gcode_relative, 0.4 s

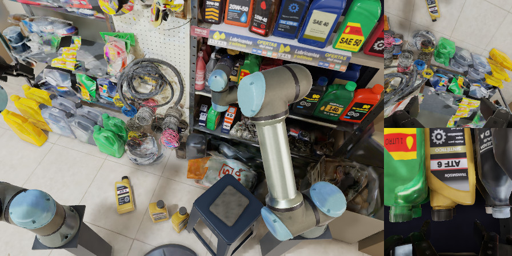R 743 -260 833, 91 -35 -21, 37 93 6, 64. L 372 532 1026, 49 -2 -87, -1 100 -3, 88. Camera -293 -24 1635, 59 -2 -81, -3 -100 0

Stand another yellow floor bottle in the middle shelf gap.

T1 G91 G1 X-131.5 Y41.1 Z-5.4 A3.9 B6.5 C1.5 S64.0
T2 G91 G1 X0.0 Y0.0 Z0.0 A0.0 B0.0 C0.0 S87.6
